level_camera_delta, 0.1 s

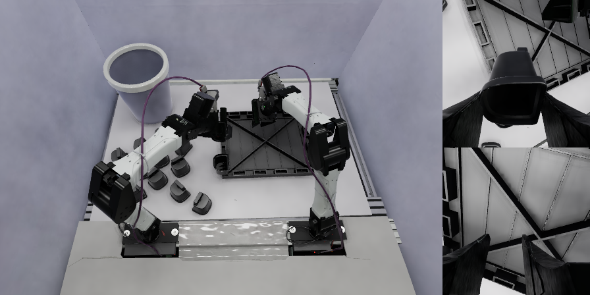R 150 857 601, -33 89 31, 94 27 22, 38. L -11 749 496, 43 68 59, 90 -34 -27, 61. Camera 960, 0 87 49, 100 1 0

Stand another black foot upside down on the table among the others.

R472415473495514547540 L508452505538513477459
